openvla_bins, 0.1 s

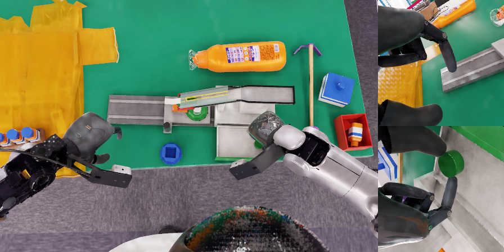R 207 50 973, 18 26 95, -59 -74 31, 28, tips 26 125 113, 34 127 152, 23 95 76, -2 102 77, -25 106 74. L -197 51 866, 16 24 96, -51 85 -12, 46, tips 48 -119 121, 49 -137 149, 20 -97 66, 0 -104 68, -17 -108 66. Camera 985, 0 -24 -97

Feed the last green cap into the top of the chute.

122 133 112 129 127 125 59 128 128 128 128 128 128 128 128 128 128 128 128 128 128 128 128 128 128 128 128 128 126 128 128 128 128 128 128 128 128 128 128 128 128 128 128 128
